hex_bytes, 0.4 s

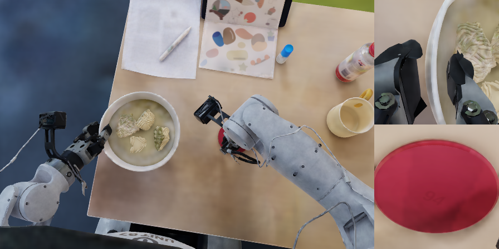R 136 910 125, 0 100 1, 68 -1 73, 103. L -214 829 134, 45 55 70, 80 -60 -4, 18. Camera 920, 0 98 18, 100 0 0

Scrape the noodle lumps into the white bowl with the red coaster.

7F57FF75E80080E80022388C819781800800800D94
